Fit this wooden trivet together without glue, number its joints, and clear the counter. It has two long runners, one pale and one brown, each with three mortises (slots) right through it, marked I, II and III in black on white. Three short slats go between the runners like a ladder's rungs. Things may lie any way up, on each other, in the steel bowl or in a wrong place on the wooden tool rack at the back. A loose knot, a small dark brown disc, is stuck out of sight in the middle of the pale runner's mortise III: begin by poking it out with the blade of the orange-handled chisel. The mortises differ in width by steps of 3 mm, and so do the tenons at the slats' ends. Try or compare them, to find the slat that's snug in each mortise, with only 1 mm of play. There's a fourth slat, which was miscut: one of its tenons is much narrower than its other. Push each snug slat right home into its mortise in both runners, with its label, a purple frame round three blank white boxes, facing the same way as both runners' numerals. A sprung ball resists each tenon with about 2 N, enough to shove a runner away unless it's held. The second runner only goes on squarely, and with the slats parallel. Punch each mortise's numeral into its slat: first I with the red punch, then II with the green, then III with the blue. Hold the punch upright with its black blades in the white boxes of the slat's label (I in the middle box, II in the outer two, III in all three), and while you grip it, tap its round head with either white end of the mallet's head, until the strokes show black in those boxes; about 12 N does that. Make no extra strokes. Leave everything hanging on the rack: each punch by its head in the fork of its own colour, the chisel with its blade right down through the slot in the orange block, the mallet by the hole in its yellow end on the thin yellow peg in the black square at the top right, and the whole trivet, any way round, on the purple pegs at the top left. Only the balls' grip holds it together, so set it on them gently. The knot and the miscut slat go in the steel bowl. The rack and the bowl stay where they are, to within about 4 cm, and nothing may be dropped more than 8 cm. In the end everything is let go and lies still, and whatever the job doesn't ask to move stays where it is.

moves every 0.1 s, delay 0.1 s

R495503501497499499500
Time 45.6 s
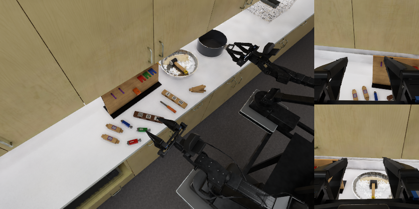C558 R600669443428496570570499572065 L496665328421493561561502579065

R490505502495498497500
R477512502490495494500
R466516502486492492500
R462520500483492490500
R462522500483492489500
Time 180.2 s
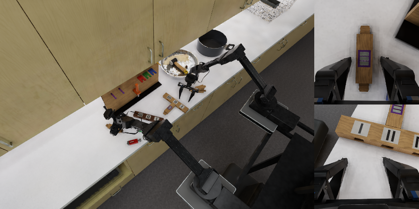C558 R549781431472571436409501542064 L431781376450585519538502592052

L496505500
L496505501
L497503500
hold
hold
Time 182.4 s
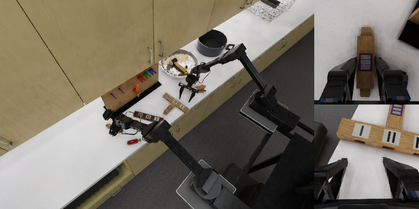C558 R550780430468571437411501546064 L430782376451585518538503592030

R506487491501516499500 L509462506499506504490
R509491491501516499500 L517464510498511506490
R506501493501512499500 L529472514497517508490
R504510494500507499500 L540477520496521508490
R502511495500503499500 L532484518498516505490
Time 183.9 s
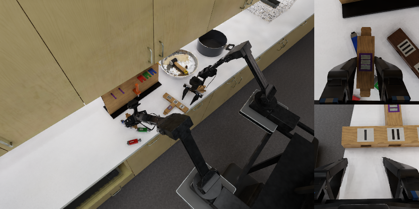C558 R553780426456572447424502565064 L462766382456581539581518556030

L548495502499517498490
L544497501499515498490
L545498503499516498490
L547498504499518498490
L544500504499516497490
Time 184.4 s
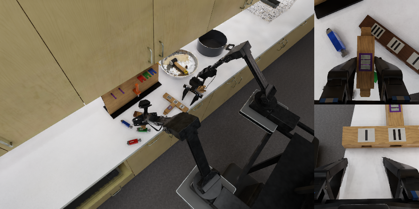C558 R553780426456572447424502565064 L478764382466582547592518535030

L541501512500518497490
L540503521501521498490
L531503517501517499490
L532506519501517499490
L533508522501518498490
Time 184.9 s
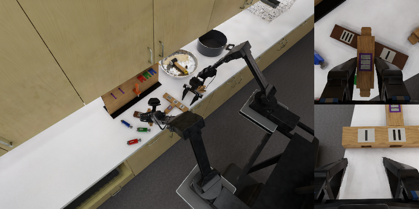C558 R553780426456572447424502565064 L491763388480581555598516512030

L540512524500522497490
L545515523499524496490
L534513514499517497490
L535514510498517497490
L539516510498519497490
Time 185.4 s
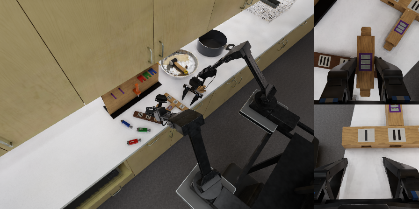C558 R553780426456572447424502565064 L503765397498580559598514484030

L544518509497522496490
L547518508496523496490
L547519503495523495490
L545519500494522496490
L533515498495515497490
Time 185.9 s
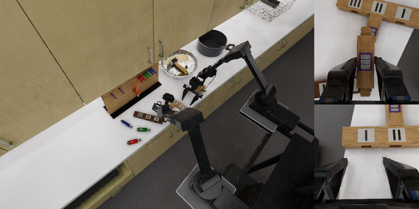C558 R553780426456572447424502565064 L518770401519582554588510454030

L529516496495513497490
L526517494495512497490
L526518495495511497490
L520513496496507498490
L516515496497505498490
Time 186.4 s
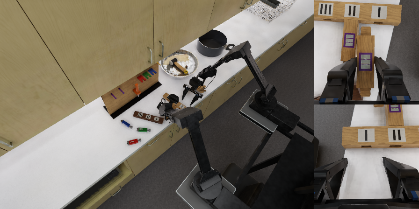C558 R553780426456572447424502565064 L526774400530584545578506438030

L512515497497503498490
L511515497498502498490
L511515498498502499490
L511513498
L511513498
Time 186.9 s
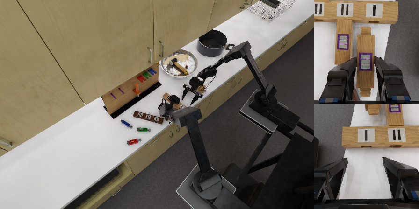C558 R553780426456572447424502565064 L528778400532585543576504435030

L511513499
L509513499
L509510498
L509508498
L509507497
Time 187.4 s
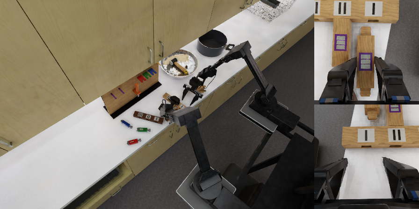C558 R553780426456572447424502565064 L528780401532585543576504435030

L509506498
L509506498
L509506497
L507505498
L504503498
L503502498
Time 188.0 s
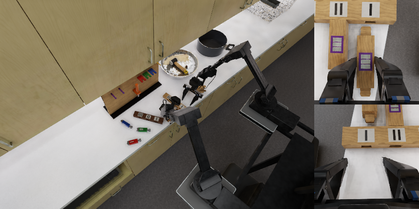C558 R553780426456572447424502565064 L530782400533585542575503434030

L502501498
L501501498
L501501498
L501501498
L501501498
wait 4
L501500501
L502501501
L503501502500501499490
